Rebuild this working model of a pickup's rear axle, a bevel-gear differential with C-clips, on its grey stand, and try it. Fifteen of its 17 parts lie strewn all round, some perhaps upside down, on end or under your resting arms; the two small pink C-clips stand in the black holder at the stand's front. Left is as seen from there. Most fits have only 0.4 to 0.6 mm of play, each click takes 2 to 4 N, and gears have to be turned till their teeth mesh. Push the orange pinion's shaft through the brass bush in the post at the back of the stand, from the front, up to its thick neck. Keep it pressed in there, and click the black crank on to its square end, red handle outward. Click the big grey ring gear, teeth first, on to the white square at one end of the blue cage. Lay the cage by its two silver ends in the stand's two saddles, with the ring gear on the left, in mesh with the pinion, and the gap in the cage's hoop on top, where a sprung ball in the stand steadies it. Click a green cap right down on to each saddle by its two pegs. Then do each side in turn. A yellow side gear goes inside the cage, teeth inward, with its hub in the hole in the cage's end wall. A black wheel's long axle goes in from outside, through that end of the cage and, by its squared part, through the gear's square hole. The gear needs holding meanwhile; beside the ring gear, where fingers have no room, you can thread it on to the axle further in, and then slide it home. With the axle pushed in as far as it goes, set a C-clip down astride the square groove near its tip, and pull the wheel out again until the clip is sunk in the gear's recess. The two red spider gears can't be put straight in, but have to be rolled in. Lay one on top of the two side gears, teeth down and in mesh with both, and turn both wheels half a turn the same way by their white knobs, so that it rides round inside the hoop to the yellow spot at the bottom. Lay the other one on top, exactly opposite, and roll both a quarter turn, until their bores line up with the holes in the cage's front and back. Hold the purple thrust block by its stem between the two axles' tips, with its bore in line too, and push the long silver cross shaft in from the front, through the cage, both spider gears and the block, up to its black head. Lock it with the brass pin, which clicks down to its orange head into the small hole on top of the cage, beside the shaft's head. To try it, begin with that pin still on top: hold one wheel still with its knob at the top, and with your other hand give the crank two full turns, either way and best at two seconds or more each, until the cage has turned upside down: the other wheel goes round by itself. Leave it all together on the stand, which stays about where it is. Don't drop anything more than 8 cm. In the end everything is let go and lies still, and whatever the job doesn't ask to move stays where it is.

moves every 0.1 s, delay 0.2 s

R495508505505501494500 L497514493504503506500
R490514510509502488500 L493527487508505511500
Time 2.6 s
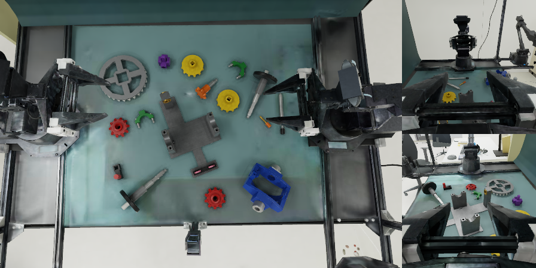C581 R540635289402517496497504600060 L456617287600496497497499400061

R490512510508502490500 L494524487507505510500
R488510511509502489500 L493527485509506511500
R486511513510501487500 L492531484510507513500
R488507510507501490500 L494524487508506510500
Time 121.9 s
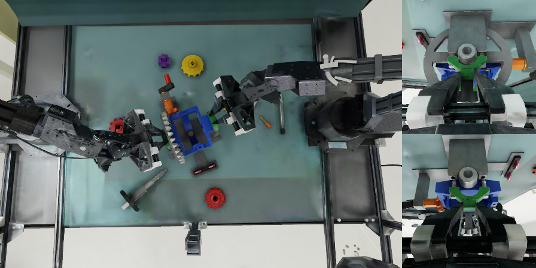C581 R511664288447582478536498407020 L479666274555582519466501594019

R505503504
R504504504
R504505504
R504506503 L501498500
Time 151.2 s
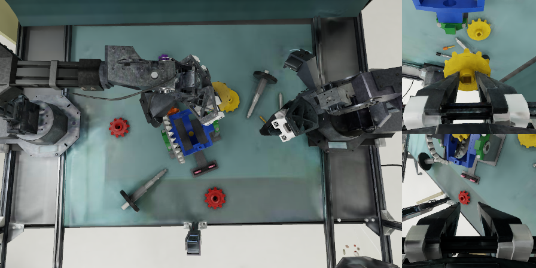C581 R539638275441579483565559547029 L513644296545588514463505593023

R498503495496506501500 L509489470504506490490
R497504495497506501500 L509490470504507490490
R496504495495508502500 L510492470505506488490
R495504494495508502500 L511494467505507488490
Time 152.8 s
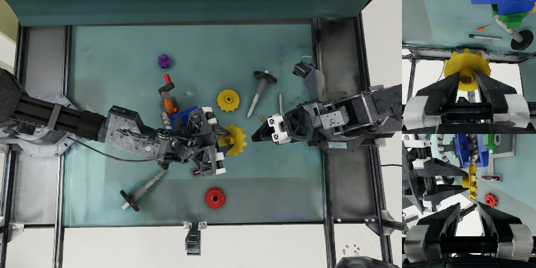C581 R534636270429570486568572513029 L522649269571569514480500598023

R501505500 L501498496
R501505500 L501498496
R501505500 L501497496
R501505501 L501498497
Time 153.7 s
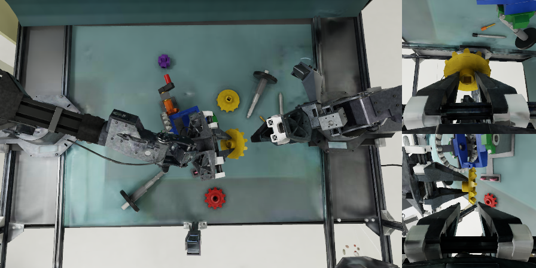C581 R534637270430570487569571513029 L522649268572568513482500598023

hold
R494508499500501500500
R490513499
R490514499
R490511499
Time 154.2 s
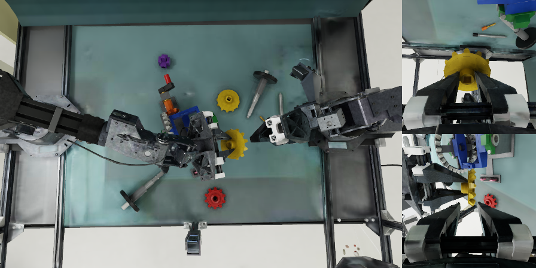C581 R533640270430570487569571513029 L522649268572568513482500598023

R491509500
R491508501
R493506502
R494506503
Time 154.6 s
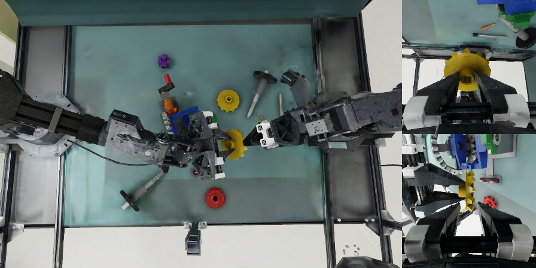C581 R530643268430570487569571514029 L522649268572568513482500598023

R494506503
R493506503500502501500
R493505503
R495503502
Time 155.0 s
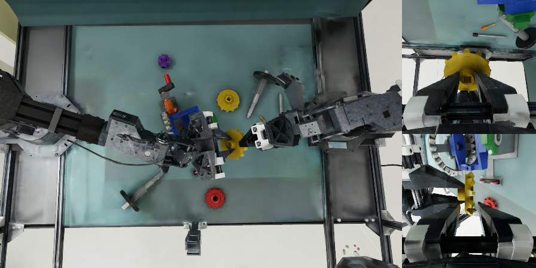C581 R528646268430570487569571514029 L522649268572568513482500598023

R498501502
R499499502
R499500502
R499499502
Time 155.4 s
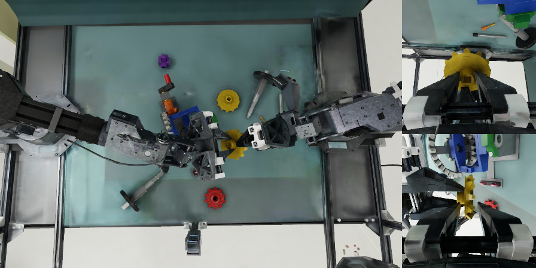C581 R527647268430570488569571514029 L522649268572568513482500598023

R499498502
R499499502
R499499502
hold
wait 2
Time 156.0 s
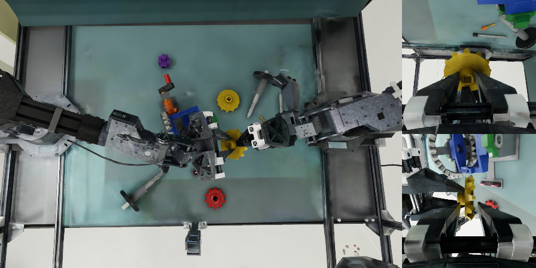C581 R527646269429570488569572513029 L522649268572568513482500598023

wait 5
R500499499500500500479
R500500500500500500479
R500500500500500500489
R500500500500500500494
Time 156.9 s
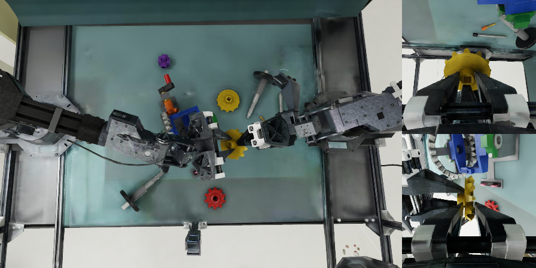C581 R527646269429570488569572513014 L522649268572568513482500598023

R500500500500500500494
R500500500500500500494
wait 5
L500500500500500500517
L500499500500500500517
L500500501500500500511
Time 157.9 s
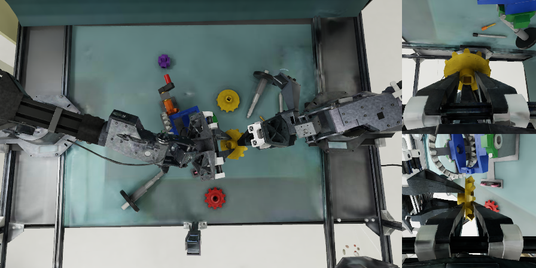C581 R527646269429570488569572513014 L522649268572568513482500598027

hold
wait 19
L493493499
L486486497
L481479496
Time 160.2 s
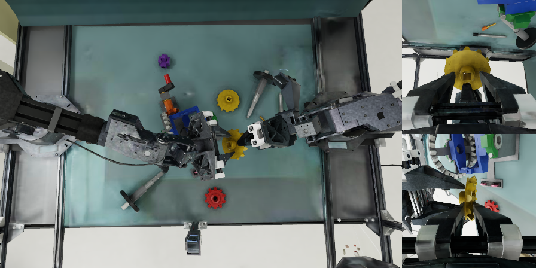C581 R527646269429570488569572513013 L521648268572568513482500598038

L479478494
L486487494
L493495496
L498502498
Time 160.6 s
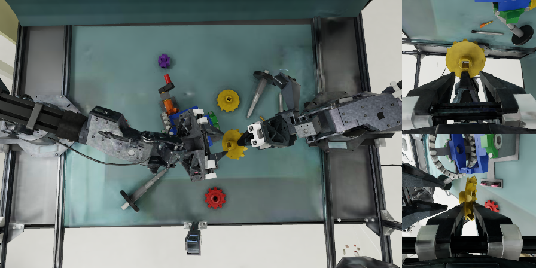C581 R527646269429570488569572513013 L516641267572568513482501598038

L499502499
L499502498
L499501498
L499501498
L500501498
hold
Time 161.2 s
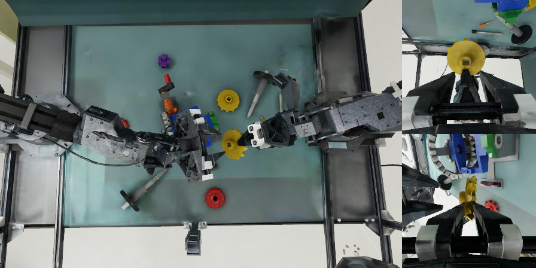C581 R527646269429570488569572513013 L515641267572568513482500598038

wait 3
R490501503502499494490 L487504493498496505500
R480501506503497488490 L474510486496493510500
R475500508503498487490 L470509483495492510500
R473499509502498487490 L468510482494492511500
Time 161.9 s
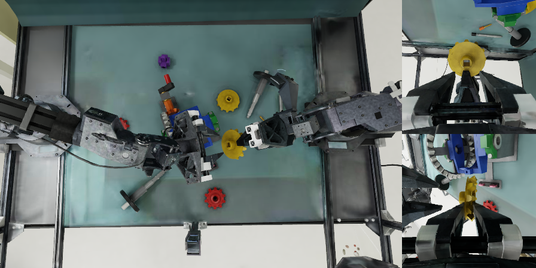C581 R524647270435575489573566517013 L512643265567572515478500598038

R472499508503497486490 L466512483493491512500
R474499507503497487490 L468511484494491511500
R474499507503498487490 L467514484494491511500
R474499507503497487490 L466517484494491512500
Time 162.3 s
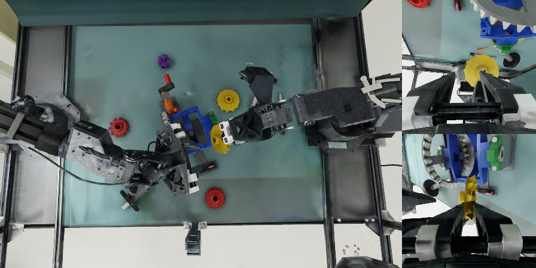C581 R515648273449585490582552523013 L501647259556582516468503595038

R474498507503497488490 L467517484494492512500
R475497508503497488490 L468519484494492511500
R475497508504497487490 L468521484494491512500
R475497508504497487490 L467522483494491512500
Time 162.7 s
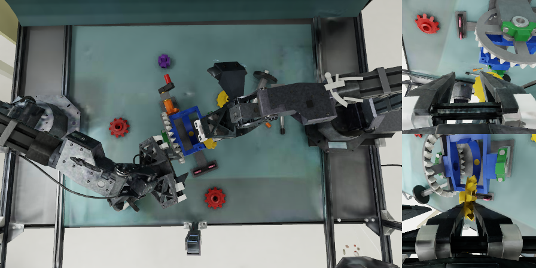C581 R505649276466594493589535529013 L488653252541590514457505590038

R475496509504497488490 L467525483494491512500
R475496509504497488490 L468528484494491512500
R475495509504497488490 L468530484495491512500
R483494506502498492490 L478522489496494509500
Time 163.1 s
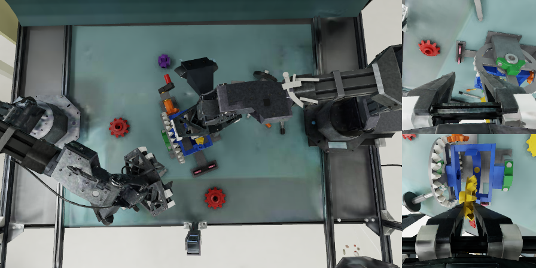C581 R497651279483598497592517534013 L477661247528595511448505585038

R493493503501500497490 L478525489497495509500
R498492501 L475530489496493510500
R499492500 L472533487496492511500
R499492500 L478526489497494509500
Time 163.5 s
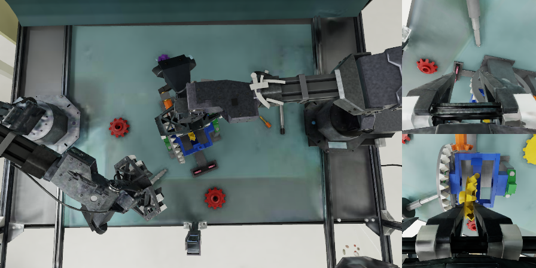C581 R494651280489599498593511536013 L471667243519598508442505582038

R500493500 L482524491498495508500
R500493500 L484522492498496507500
R500495500 L485521493498496507500
R500495500 L486519494498496507500
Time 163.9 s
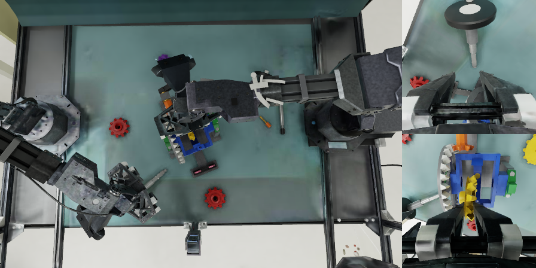C581 R493650280488599498593511536013 L464674239510599505437502578038

R500496499 L488516495498496506500
R501496500 L489515496499497505500
R501496500 L491514497500497504500
R501497500 L491513497500497504500
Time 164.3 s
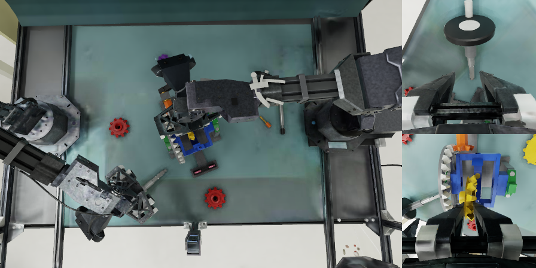C581 R493650280488599498593512535013 L461677238506600503435502576038

R500498500 L491512497499498504500
L491512497499498504500
L493511498500498504500
L495509499501498503500
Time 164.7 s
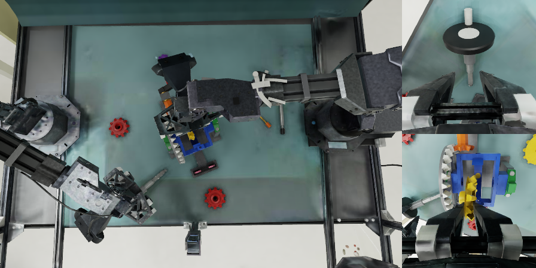C581 R493649280488599498593512535013 L459680237504600502434501575038

L496507500500498503500
L497506501
L497507501
L497506501
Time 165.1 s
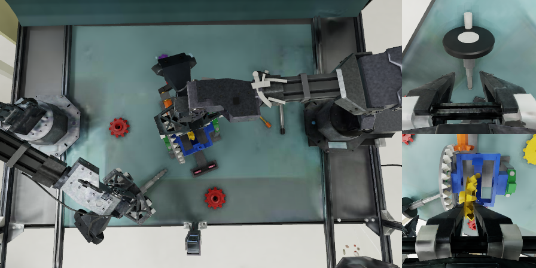C581 R493649280488599498593512535013 L458680236503600501433501574038

L498505502
L498504501
L499502501
hold
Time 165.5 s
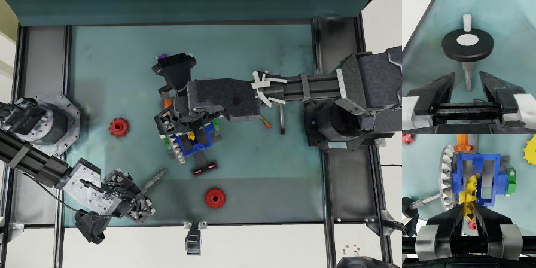C581 R493649280488599498593512535013 L457682236501600502433499574038

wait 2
L501503501
L501506501
L500507501
L501508501
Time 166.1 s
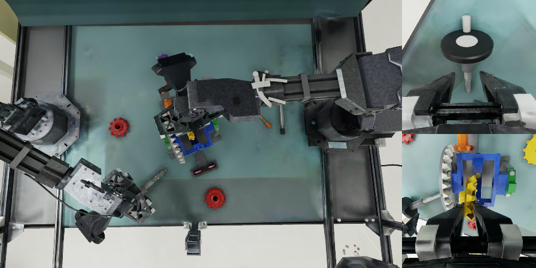C581 R493649280487599498593512535013 L457683236501600502433499574038

L501508501
L501507501
L501507501
L501507501
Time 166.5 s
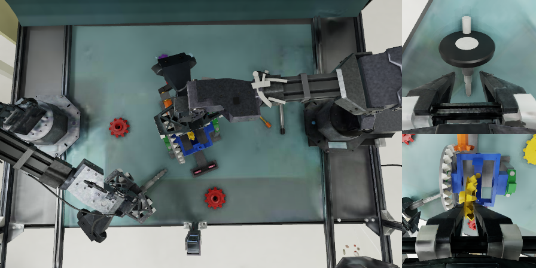C581 R493649280487599498593512535013 L457685236501600502433499574038

L500507502
L501507502
L501508502
L501507501
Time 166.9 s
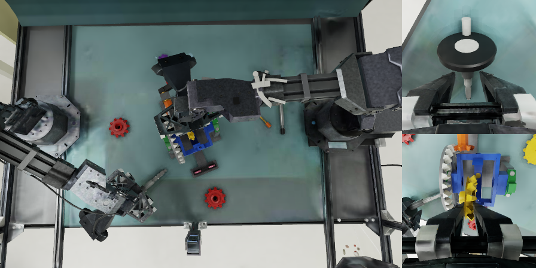C581 R493649280487599498593512535013 L457688236501600502433499574038

L501507502
L501508502
L501507502
L501507502
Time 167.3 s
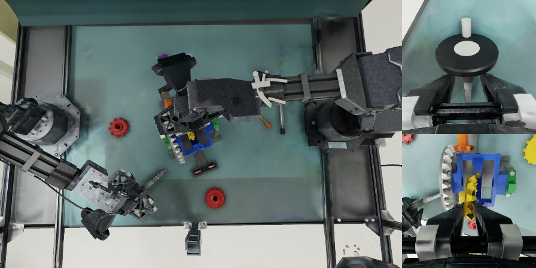C581 R493649280487599498593512535013 L457690236500600502433499574038

L502508502500499499500
L502507502
L501505502
L501502502
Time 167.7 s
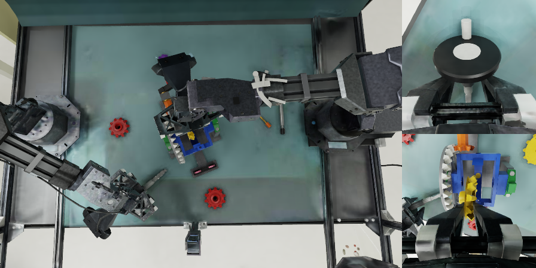C581 R493649280487599498593512535013 L457693236501600501433500574038

L501500502
L501500502
L501500502
L502500502
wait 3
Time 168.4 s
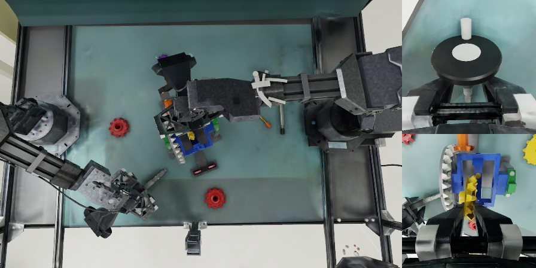C581 R493649280487599498593512535013 L457693237501600502433500574038

L500500500500500500471
L500500500500500500471
L500500500500500500483
L500500500500500500489
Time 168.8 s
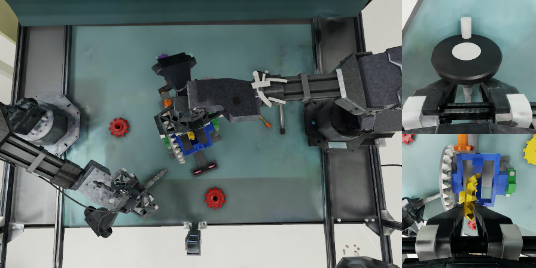C581 R493649280487599498593512535013 L458693237501600502432500574021

L500499499499500500489
L500500500500500500489
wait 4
L498485502503502501490
L497470505507503503490
L499469505510504504490
L499475504512505504490
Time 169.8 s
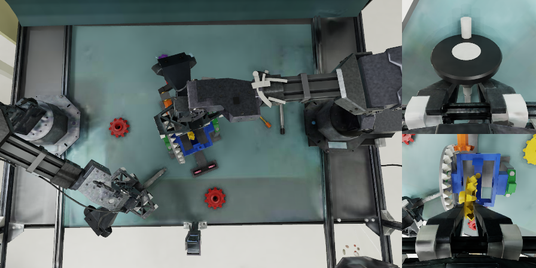C581 R493649280487599498593512535013 L456691239498600506433494574021

L498483505515506506490
L496488507518507507490
L496491508519507508490
L496491509519508508490
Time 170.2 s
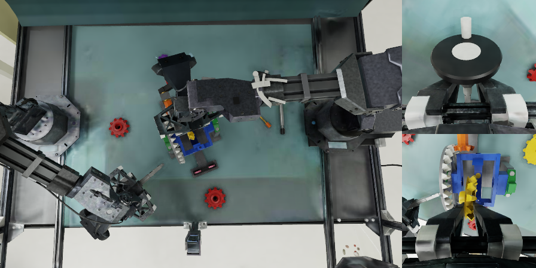C581 R493649280487599498593512535013 L455685243490596527440473575021

L496491509519508509490
L496491510520508509490
L496491510520508509490
L496490510520508509490
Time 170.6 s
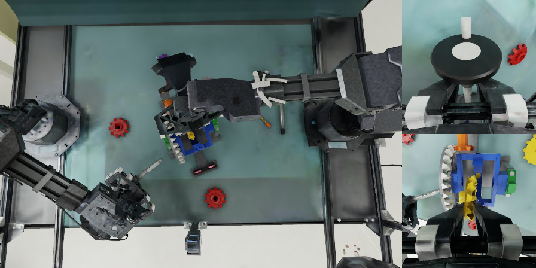C581 R493649280487599498593512535013 L454683247484587547448452571021

L496490510520508509490
L496490510520508509490
L496490510520508509490
L496489509520509509490
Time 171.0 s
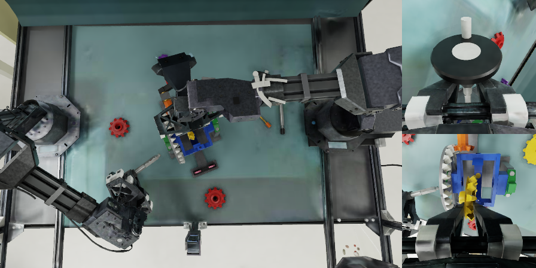C581 R493649280487599498593512535013 L452681251479570568460430560021

L496489509520509509490
L497489510521508509490
L497489510521508509490
L496489510521508510490
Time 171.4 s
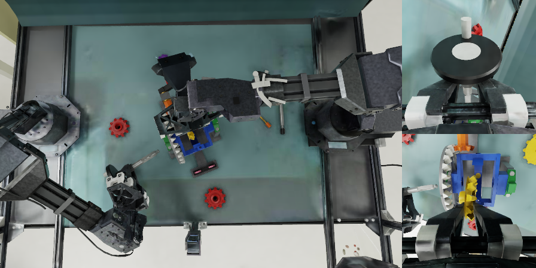C581 R493649280487599498593512535013 L450679256479549585474414544021

L496489510520508510490
L494489511521508510490
L495490510520508510490
L495490510520507509490
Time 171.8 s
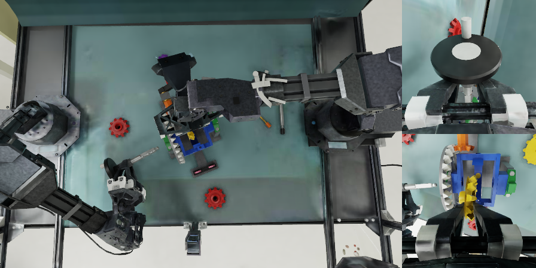C581 R493649280487599498593512535013 L449677260483526595486404524021

L499494508515505507490
L502496506511504505490
L504499506508503504490
L504499506507502504490
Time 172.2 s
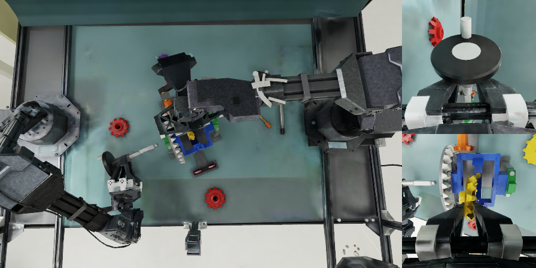C581 R493649280487599498593512535013 L449676263488507599495400506021

L504499506507502504490
L504498507507501504490
L502497505505501503490
L501496503503500502490
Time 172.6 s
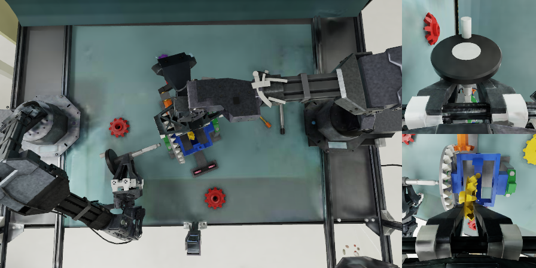C581 R493649280487599498593512535013 L450677264490501600497400501021

L500496501
L500496501
L500496501
L500496501
L500497501
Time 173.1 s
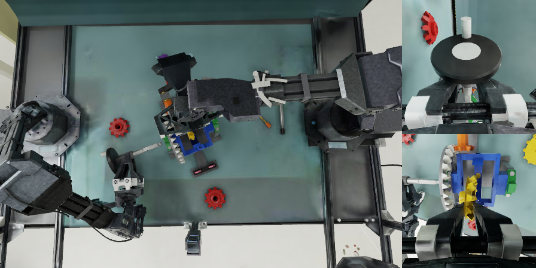C581 R493649280487599498593512535013 L451676265490500600498400500021

L500498501
hold
hold
hold
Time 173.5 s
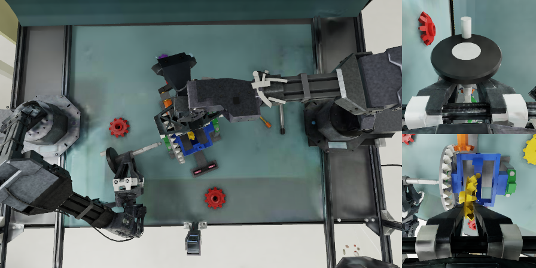C581 R493649280487599498593512535013 L451676265490499600499400499021

R501507500500499501490 L501500501
R502514499 L501500501502500501490
R503521499500498501490 L502500501502499501490
R503522499 L502501502503498501490
R502523500 L503501501
R502524500 L502501500
